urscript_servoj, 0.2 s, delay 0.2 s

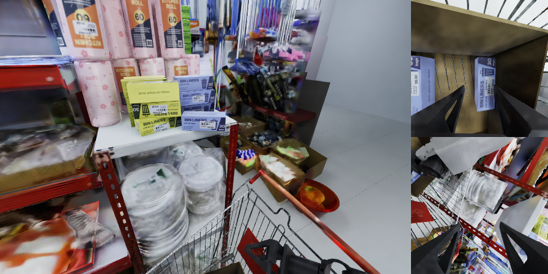R joints -59 -76 90 141 50 -10 16, 395 -73 -252, 55 72 -42, -8 55 83, 78. L joints 41 26 -94 -79 45 40 15, 390 -65 -701, -8 -40 -91, -93 -29 21, 58. Torso joints -363. Base. Camera 148 61 223, 89 0 -45, -1 -100 0
servoj([-1.0222, -1.3266, 1.5785, 2.4560, 0.8643, -0.1720, 0.2848]) # right
rq_move(35) # right
servoj([0.7190, 0.4569, -1.6407, -1.3782, 0.7849, 0.6930, 0.2558]) # left
rq_move(90) # left
set_torso([-0.363])
set_base([0.000, 0.000, 0.0000])

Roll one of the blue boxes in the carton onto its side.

rq_move(33) # right
servoj([0.7173, 0.4594, -1.6407, -1.3743, 0.7811, 0.6968, 0.2558]) # left
rq_move(84) # left
set_base([0.000, 0.000, 0.0002])
